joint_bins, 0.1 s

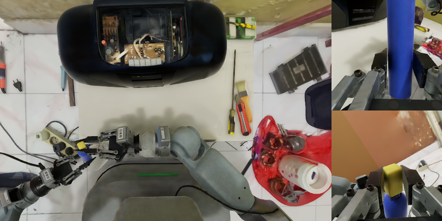R joints -72 70 -12 105 33 -9 -46, 194 213 401, 0 99 12, 88 6 -47, 23. L joints 120 -57 -47 -91 -43 -29 74, 133 230 268, 51 -85 -13, -80 -53 28, 28. Camera 297 4 874, -2 -5 -100, 0 -100 5

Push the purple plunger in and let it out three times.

131 127 132 135 133 119 129 1 128 128 128 128 128 128 128 0
